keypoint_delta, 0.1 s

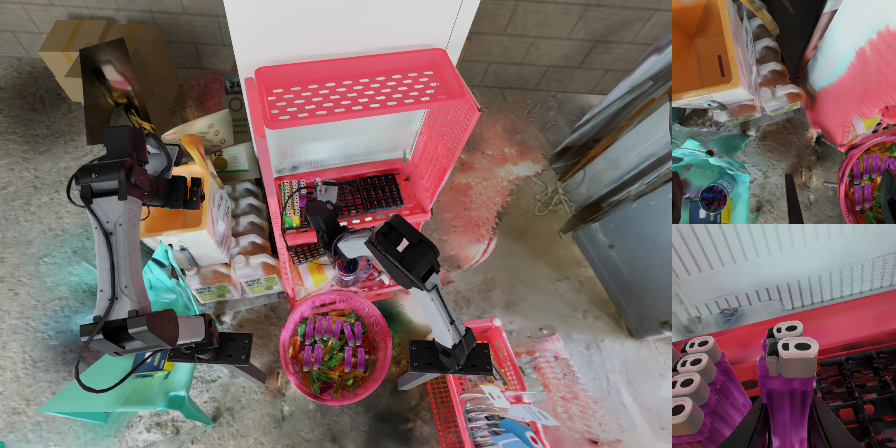R -51 922 611, -17 30 94, 97 22 10, 21. L -348 678 447, 4 88 47, 100 -1 -6, 98. Camera 981, 0 88 48, 100 0 0

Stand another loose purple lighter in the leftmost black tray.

R512524508511510498498506496 L500500500505500500496500501
